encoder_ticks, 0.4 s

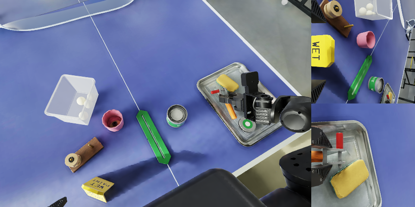R joints -35 -110 85 -134 -100 -11 -31, 339 -463 37, 61 -13 -78, -22 -98 -1, 33. L joints -19 126 -93 -146 41 -33 7, 209 223 137, 59 -59 -55, -71 -70 0, 105. Camera 145 5 756, 39 -20 -90, -45 -89 0
1655,799,3017,518,916,1922,1697,33,1827,3482,993,384,2512,1669,2123,105

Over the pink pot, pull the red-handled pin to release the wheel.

1662,826,3031,540,930,1908,1697,50,1828,3482,993,384,2512,1669,2123,104
